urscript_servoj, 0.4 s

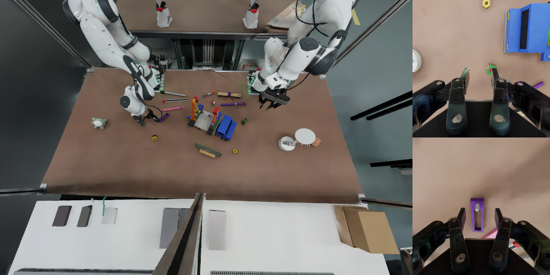R joints -17 9 29 -148 13 148 41, 385 -398 56, -18 17 -97, -64 -77 -2, 50. L joints -64 -32 39 -134 22 119 -12, 451 368 365, 19 -8 -98, -42 -91 0, 32. Camera 877 25 1053, -31 0 -95, -2 100 0
servoj([-0.2951, 0.1549, 0.5043, -2.5808, 0.2258, 2.5843, 0.7183]) # right
rq_move(106) # right
servoj([-1.1090, -0.5583, 0.6783, -2.3358, 0.3806, 2.0701, -0.2134]) # left
rq_move(158) # left

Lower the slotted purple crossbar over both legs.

servoj([-0.2853, 0.2017, 0.4955, -2.5485, 0.1873, 2.5883, 0.7661]) # right
